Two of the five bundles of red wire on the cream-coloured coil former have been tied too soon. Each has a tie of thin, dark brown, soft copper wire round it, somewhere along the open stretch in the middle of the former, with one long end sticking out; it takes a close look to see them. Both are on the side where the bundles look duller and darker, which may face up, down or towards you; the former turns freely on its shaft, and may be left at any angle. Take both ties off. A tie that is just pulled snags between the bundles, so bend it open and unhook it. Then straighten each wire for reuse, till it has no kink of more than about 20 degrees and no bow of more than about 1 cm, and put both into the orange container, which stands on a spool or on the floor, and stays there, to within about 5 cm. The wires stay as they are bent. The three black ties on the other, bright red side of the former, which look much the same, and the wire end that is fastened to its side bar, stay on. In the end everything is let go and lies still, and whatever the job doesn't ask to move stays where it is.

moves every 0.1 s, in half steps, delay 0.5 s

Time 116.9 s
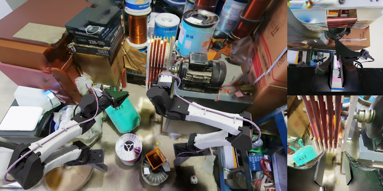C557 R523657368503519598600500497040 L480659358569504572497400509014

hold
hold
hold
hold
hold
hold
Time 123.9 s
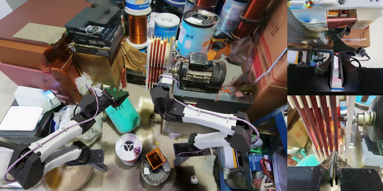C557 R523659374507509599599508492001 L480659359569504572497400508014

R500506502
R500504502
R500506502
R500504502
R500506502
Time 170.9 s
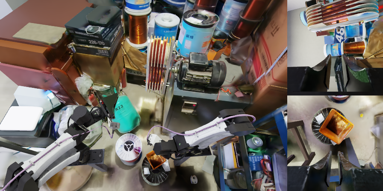C557 R527736299458590512542507591014 L468661354584495554493598520024

hold
hold
hold
hold
hold
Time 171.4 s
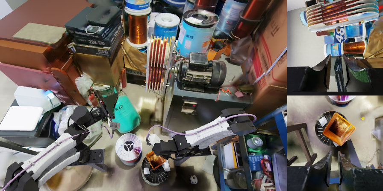C557 R525733298455588512542509590014 L468661354584495554493598520024

hold
hold
hold
hold
hold
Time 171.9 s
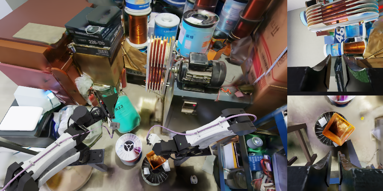C557 R525733298455588512542509590014 L468661354584495554493598520024

hold
hold
hold
hold
hold
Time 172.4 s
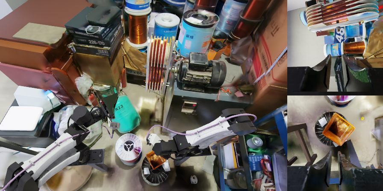C557 R525733298455588512542509590014 L468661354584495554493598520024

done
